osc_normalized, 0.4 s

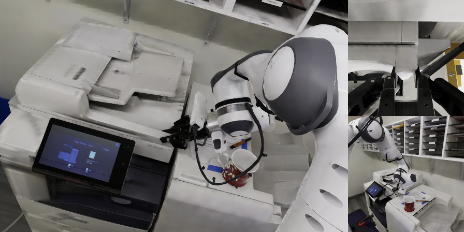R 526 174 33, 6 78 -63, -100 8 0, 30. Camera -75 240 727, 71 -9 -70, 9 -97 21

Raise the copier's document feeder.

[0.041, 0.004, 0.266, 0.036, 0.096, 0.006, 0.99]
